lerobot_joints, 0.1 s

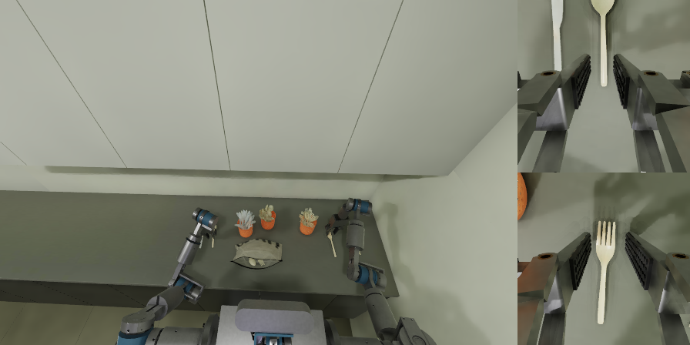R joints 154 -86 -73 -38 -12 97 -23, 614 -380 33, 8 1 -100, 16 -99 0, 37. L joints -119 -93 112 -94 -4 114 -29, 540 341 71, 17 3 -98, 10 -100 -2, 25. Camera -41 18 1283, 67 4 -74, 5 -100 -1
{"right_j1.pos": 154.3, "right_j2.pos": -85.5, "right_j3.pos": -72.7, "right_j4.pos": -37.8, "right_j5.pos": -11.9, "right_j6.pos": 96.8, "right_j7.pos": -23.2, "right_grip.pos": 40, "left_j1.pos": -119.2, "left_j2.pos": -92.5, "left_j3.pos": 112.4, "left_j4.pos": -94.4, "left_j5.pos": -3.8, "left_j6.pos": 113.5, "left_j7.pos": -28.8, "left_grip.pos": 26}

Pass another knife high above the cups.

{"right_j1.pos": 154.9, "right_j2.pos": -85.7, "right_j3.pos": -72.9, "right_j4.pos": -39.4, "right_j5.pos": -12.1, "right_j6.pos": 98.8, "right_j7.pos": -23.7, "right_grip.pos": 42, "left_j1.pos": -119.2, "left_j2.pos": -92.5, "left_j3.pos": 112.4, "left_j4.pos": -94.4, "left_j5.pos": -3.8, "left_j6.pos": 113.5, "left_j7.pos": -28.8, "left_grip.pos": 28}
